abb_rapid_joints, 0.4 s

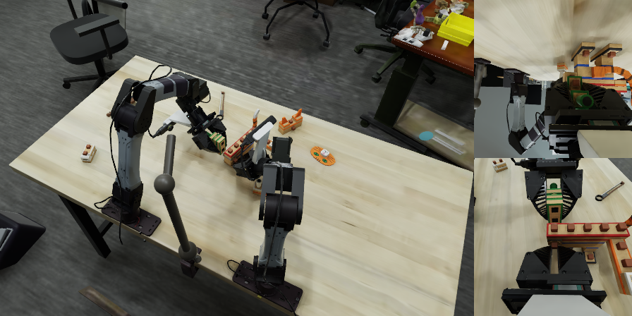R joints 20 93 44 3 -47 -37, 310 15 86, 19 85 -49, 98 -22 -1, 13. L joints -3 112 85 -72 46 -78, 328 96 100, -14 -72 -68, 98 -18 -1, 31. Camera -382 -345 1064, 56 29 -78, 47 -88 0
T_ROB_R: MoveAbsJ [20.3,93.1,44.4,2.6,-47.2,-36.9], vmax, fine, tool0;
T_ROB_R: g_MoveTo 12.8;
T_ROB_L: MoveAbsJ [-2.8,111.9,85.2,-72.0,46.4,-78.5], vmax, fine, tool0;
T_ROB_L: g_MoveTo 30.9;

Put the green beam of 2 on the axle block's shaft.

T_ROB_R: g_MoveTo 0.0;
T_ROB_L: MoveAbsJ [-3.9,112.7,84.9,-69.8,42.4,-78.5], vmax, fine, tool0;
T_ROB_L: g_MoveTo 0.0;
